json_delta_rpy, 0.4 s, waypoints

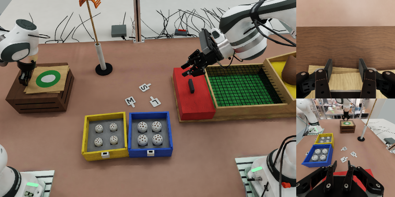R 415 -197 251, 7 73 -68, 99 -10 0, 45. L 506 588 147, 1 45 -89, 100 -2 0, 50. Camera -195 7 869, 60 -4 -80, -7 -100 0

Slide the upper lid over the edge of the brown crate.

{"right": {"position": {"x": -0.1, "y": 0.1, "z": -0.2}, "rotation": {"roll": 0.1, "pitch": -0.2, "yaw": 0.5}, "grip": 0.52}, "left": {"position": {"x": -1.1, "y": -1.0, "z": 1.2}, "rotation": {"roll": 0.4, "pitch": 0.3, "yaw": -0.4}}}
